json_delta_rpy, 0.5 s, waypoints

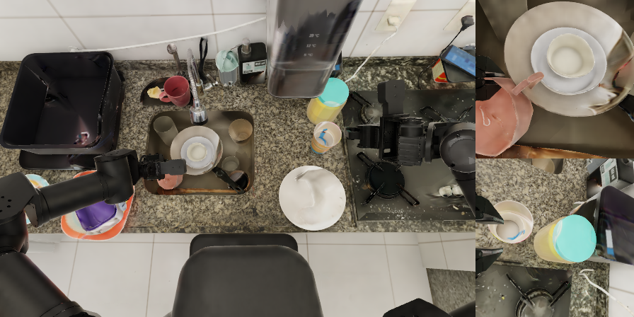R 486 -304 315, 49 19 -85, 16 -98 -13, 29. L 462 284 70, 38 -16 -91, -93 -8 -37, 2. Camera 150 -1 1048, 33 3 -94, 1 -100 -2

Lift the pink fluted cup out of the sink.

{"right": {"position": {"x": 0.0, "y": 0.0, "z": -0.2}, "grip": 0.28}, "left": {"position": {"x": -12.4, "y": 9.4, "z": 36.6}, "rotation": {"roll": 0.3, "pitch": 0.4, "yaw": -1.1}, "grip": 0.00}}
